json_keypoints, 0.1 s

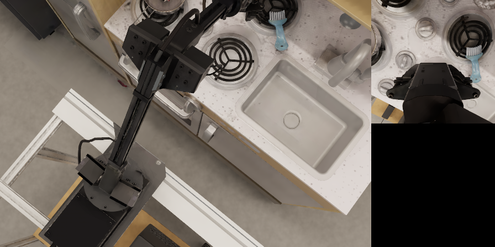R 417 31 85, 16 6 -99, 55 -83 4, 41. Camera 66 -104 842, 13 10 -99, 61 -79 0
{"arm": {"points": [398.4, 24.5, 203.0, 400.8, 56.7, 83.5, 434.2, 6.1, 86.0]}}

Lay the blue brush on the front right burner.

{"arm": {"points": [423.6, -41.6, 194.4, 426.1, -8.2, 75.1, 464.3, -56.5, 78.3]}}
